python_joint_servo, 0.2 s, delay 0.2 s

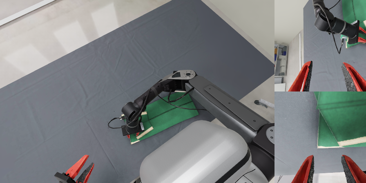R joints 15 171 -77 -11 -80 117, 276 54 60, -28 20 -94, -38 -92 -8, 36. L joints -56 85 -25 -17 37 65, 271 223 385, 38 -77 -51, -65 17 -75, 39. Camera 218 67 926, 27 -19 -94, -58 -82 0
right.servo_j([0.264, 2.990, -1.338, -0.193, -1.400, 2.042])
right.gripper.move(0.036)
left.servo_j([-0.983, 1.485, -0.444, -0.293, 0.644, 1.136])
left.gripper.move(0.039)

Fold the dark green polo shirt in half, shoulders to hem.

right.servo_j([0.242, 3.014, -1.348, -0.226, -1.387, 2.088])
left.gripper.move(0.040)
